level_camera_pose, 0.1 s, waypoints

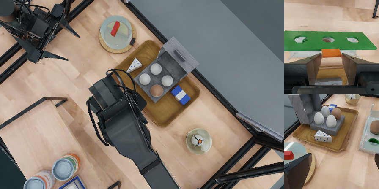R -230 570 190, 80 47 -38, -43 0 -90, 79. L -89 563 -41, -31 95 -6, -69 -18 70, 38. Camera 732, 0 100 7, 100 0 0
R443642298580547462457500410079 L478641240469595494431482570038

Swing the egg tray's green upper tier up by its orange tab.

R443643298580547462457500410080 L467639228482598509429481568034
